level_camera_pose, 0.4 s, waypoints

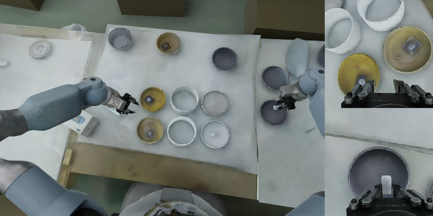R 516 1058 336, 0 100 -1, -10 1 100, 18. L -175 997 320, 36 93 8, -50 26 -83, 37. Camera 1132, -5 95 31, 100 5 0
R629764334500600499490501600018 L456749330536593508450526417037

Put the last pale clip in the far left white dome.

R629764335500600500491500600000 L441747330535593508451526417037
